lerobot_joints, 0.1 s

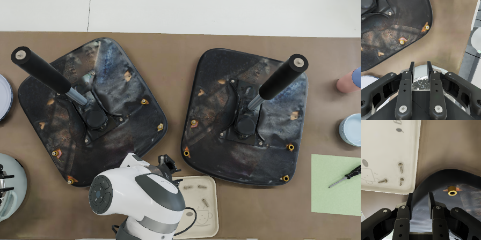R joints 27 24 31 -94 -26 93 -35, 387 11 124, 2 -42 -91, 98 17 -5, 27. L joints 1 -33 0 -133 -1 100 91, 377 439 273, 0 -1 -100, -100 -7 0, 26. Camera 450 15 874, 15 -1 -99, 1 -100 1
{"right_j1.pos": 26.8, "right_j2.pos": 23.6, "right_j3.pos": 31.1, "right_j4.pos": -94.3, "right_j5.pos": -25.5, "right_j6.pos": 92.8, "right_j7.pos": -35.2, "right_grip.pos": 31, "left_j1.pos": 0.7, "left_j2.pos": -33.0, "left_j3.pos": 0.4, "left_j4.pos": -133.3, "left_j5.pos": -0.8, "left_j6.pos": 100.4, "left_j7.pos": 90.5, "left_grip.pos": 30}

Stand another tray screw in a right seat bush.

{"right_j1.pos": 34.3, "right_j2.pos": 29.9, "right_j3.pos": 28.9, "right_j4.pos": -89.3, "right_j5.pos": -31.7, "right_j6.pos": 81.0, "right_j7.pos": -26.6, "right_grip.pos": 30, "left_j1.pos": 0.7, "left_j2.pos": -33.0, "left_j3.pos": 0.4, "left_j4.pos": -133.3, "left_j5.pos": -0.8, "left_j6.pos": 100.4, "left_j7.pos": 90.5, "left_grip.pos": 29}
